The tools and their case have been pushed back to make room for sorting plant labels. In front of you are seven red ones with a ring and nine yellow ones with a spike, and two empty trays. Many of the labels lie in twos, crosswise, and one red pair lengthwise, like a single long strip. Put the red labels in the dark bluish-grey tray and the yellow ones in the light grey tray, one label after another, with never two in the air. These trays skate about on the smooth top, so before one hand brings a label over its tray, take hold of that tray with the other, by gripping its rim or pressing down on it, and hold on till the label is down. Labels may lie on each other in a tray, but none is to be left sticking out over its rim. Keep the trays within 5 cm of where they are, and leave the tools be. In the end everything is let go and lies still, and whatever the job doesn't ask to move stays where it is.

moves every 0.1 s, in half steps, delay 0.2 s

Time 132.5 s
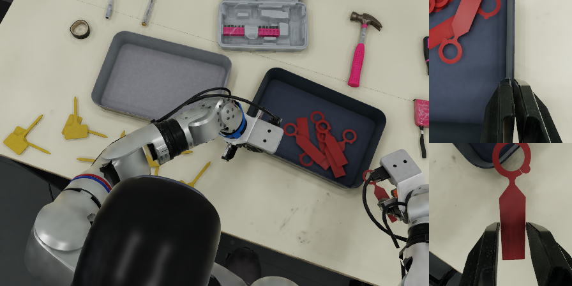C571 R578717294489597521591501541024e563653251 L524728321553584487459511409002e464678300

R443496551
R443498551
R443500553
R445504553
R446508555
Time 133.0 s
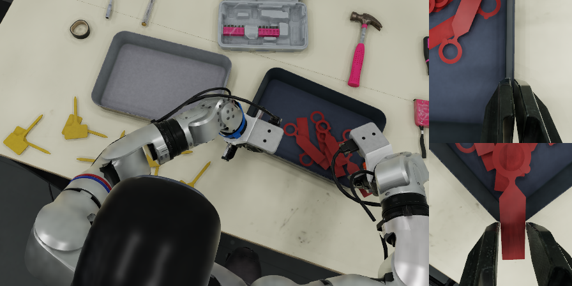C571 R567717304489597520591502541024e562655259 L524728321553584487459511409002e464678300

R453508550
R455516550
R460522546
R465522542
R483512526
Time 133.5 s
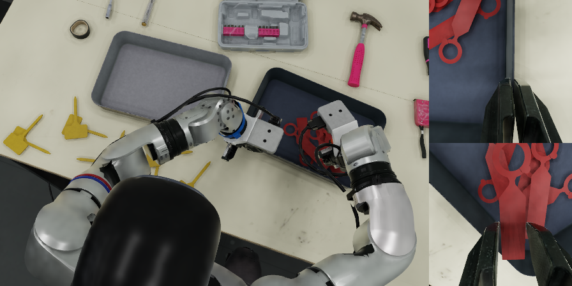C571 R553720316488597519591503542024e555659270 L524728321553584487459511409002e464678300

R492514521
R493518517
R490522516
R495522510
R497518509
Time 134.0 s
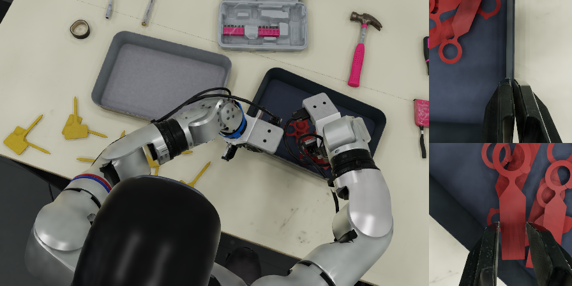C571 R548725321488597520591503541024e550663276 L524728321553584487459511409002e464678300

R496516508
R496514508
R494516506
R494514506
R495510506501498496514
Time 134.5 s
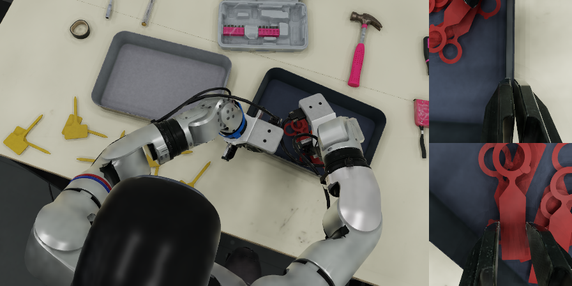C571 R547729323488597520592503540024e547665278 L524728321553584487459511409002e464678300

R497504503501498496513
R499502503501496497510
hold
R497498503
R496498501
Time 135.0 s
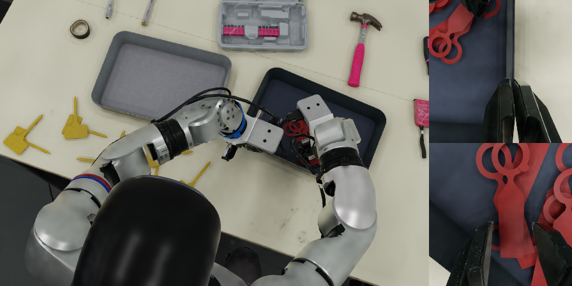C571 R547731323489597521592502540035e546666278 L524728321553584487459511409002e464678300

hold
hold
hold
hold
L500500500500500500527
